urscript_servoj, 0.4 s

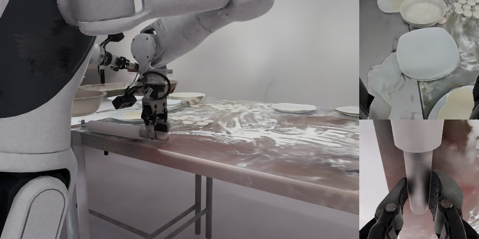R joints 22 -46 -33 -130 -11 -6 69, 255 -147 23, 0 0 -100, 100 6 0, 26. L joints 72 -83 -92 -118 77 -7 -54, 553 239 198, 95 -15 -29, -17 -99 -4, 120. Camera -444 -743 257, 79 58 -20, 59 -81 0
servoj([0.3874, -0.8114, -0.5742, -2.2715, -0.1896, -0.1042, 1.1972]) # right
rq_move(200) # right
servoj([1.2631, -1.4442, -1.6013, -2.0617, 1.3461, -0.1177, -0.9434]) # left
rq_move(0) # left

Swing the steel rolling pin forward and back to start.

servoj([0.3904, -0.8104, -0.5735, -2.2742, -0.1842, -0.0954, 1.1982]) # right
rq_move(157) # right
